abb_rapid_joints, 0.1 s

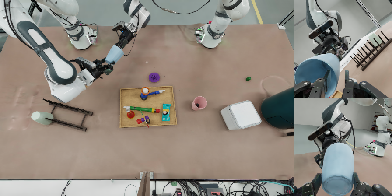R joints -20 28 39 -114 38 86 -150, 339 -209 233, -78 55 -29, 51 84 20, 60. L joints -80 38 -8 -107 120 104 -105, 258 -192 210, 88 -47 0, -35 -66 -67, 27. Camera 829 28 933, -34 -2 -94, 0 100 -2
T_ROB_R: MoveAbsJ [-20.5,28.0,38.7,-114.0,38.3,86.3,-149.8], vmax, fine, tool0;
T_ROB_R: g_MoveTo 60.0;
T_ROB_L: MoveAbsJ [-80.4,38.0,-7.8,-106.7,120.3,104.3,-105.2], vmax, fine, tool0;
T_ROB_L: g_MoveTo 26.7;

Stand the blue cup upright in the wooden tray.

T_ROB_R: g_MoveTo 19.3;
T_ROB_L: MoveAbsJ [-80.0,38.1,-8.3,-106.6,120.3,104.3,-104.7], vmax, fine, tool0;
T_ROB_L: g_MoveTo 26.4;
